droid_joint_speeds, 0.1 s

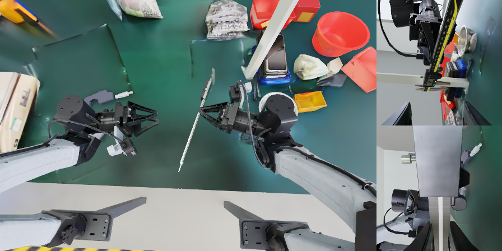R joints 15 96 37 45 -57 72, 338 -76 176, 30 95 -12, 7 -15 -99, 16. L joints -15 100 36 59 67 88, 312 65 179, 14 -99 -4, -13 2 -99, 45. Camera 147 -50 624, 31 3 -95, 4 -100 -2

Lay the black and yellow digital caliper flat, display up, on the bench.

[0.10, 0.28, 0.21, 0.33, -0.20, 0.32, 1.00, -0.07, 0.06, 0.08, 0.02, 0.04, 0.05, 0.55]
